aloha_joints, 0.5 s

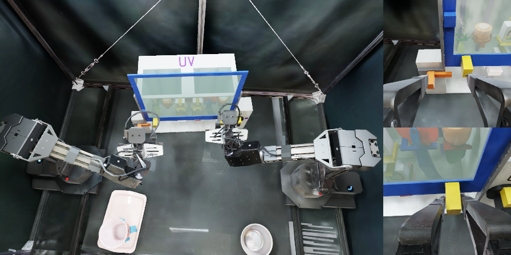R joints -3 7 27 115 -67 -63, 195 -109 162, 83 8 -55, 9 -100 0, 16. L joints -13 0 32 57 89 -126, 120 185 196, 89 7 -45, 8 -100 0, 49. Camera -192 -4 1000, 39 2 -92, 6 -100 1
[-0.228, 0.008, 0.560, 1.003, 1.557, -2.207, 0.78, -0.051, 0.116, 0.471, 2.008, -1.174, -1.106, 0.26]

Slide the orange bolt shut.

[-0.204, -0.107, 0.785, 0.920, 1.400, -2.266, 0.79, -0.045, 0.261, 0.541, 1.931, -1.071, -0.907, 0.00]
